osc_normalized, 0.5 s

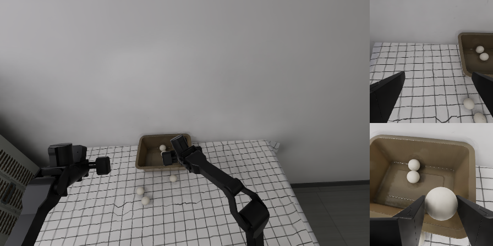R 463 -44 155, 68 18 -71, 19 -98 -6, 37. L 353 303 291, 75 2 -66, 2 -100 0, 86. Camera -43 -55 882, 70 -2 -71, -5 -100 -2

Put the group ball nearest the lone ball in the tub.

[0.628, 0.352, -0.268, 0.092, -0.160, -0.220, 0.20, 0.000, 0.000, 0.000, 0.000, 0.000, 0.000, -1.00]
